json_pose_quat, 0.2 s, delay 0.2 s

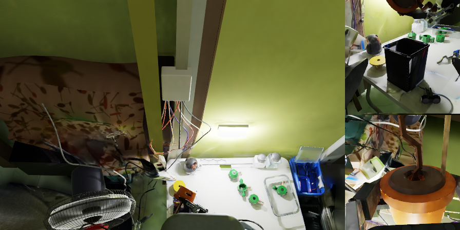R 270 20 207, 55 83 1, -22 14 97, 82. L 188 96 128, 67 -74 -9, -74 -67 0, 101. Camera 15 54 1300, 49 1 -87, 2 -100 0
{"right": {"position": [0.270, 0.020, 0.207], "rotation": [0.292, 0.113, 0.695, 0.648], "gripper": 0.082}, "left": {"position": [0.188, 0.096, 0.128], "rotation": [0.273, 0.674, -0.300, 0.617], "gripper": 0.101}}

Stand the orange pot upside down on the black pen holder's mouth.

{"right": {"position": [0.268, 0.022, 0.212], "rotation": [0.511, -0.157, 0.684, 0.497], "gripper": 0.041}, "left": {"rotation": [0.273, 0.674, -0.300, 0.618]}}
